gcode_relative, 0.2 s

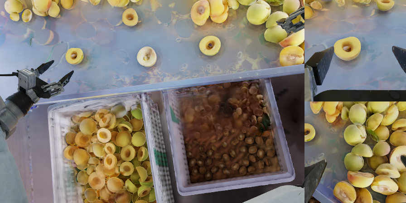R 424 -337 542, 55 14 -82, 24 -97 0, 101. L 642 285 470, 52 -70 -49, -80 -60 0, 83. Camera 135 -67 1249, 32 17 -93, -39 -88 -29

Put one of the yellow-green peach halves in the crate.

T2 G91 G1 X13.1 Y-2.9 Z-4.5 A0.1 B0.1 C-0.7 S82.2
